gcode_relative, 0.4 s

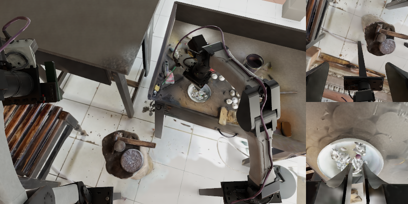R 438 -165 40, 10 10 -99, 76 -64 2, 15. L 274 356 324, 49 0 -87, 3 -100 1, 87. Camera 17 58 839, 40 -2 -91, -4 -100 0

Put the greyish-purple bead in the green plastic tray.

T1 G91 G1 X0.0 Y-0.2 Z-12.2 A-0.7 B1.1 C-0.1 S13.8
